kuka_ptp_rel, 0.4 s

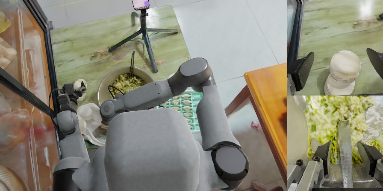R joints -171 -88 100 96 157 33 74, 308 110 82, 12 -4 -99, -35 -94 0, 43. L joints 76 -85 -46 -109 -1 37 15, 500 333 133, 82 4 -57, 5 -100 0, 77. Camera -22 11 1300, 34 -2 -94, -9 -100 -1

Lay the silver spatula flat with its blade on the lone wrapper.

R: PTP_REL {A1 0.02, A2 0.18, A3 0.02, A4 0.13, A5 -0.06, A6 -0.37, A7 -0.15}
R: GRIP(35.6)
L: GRIP(77.1)
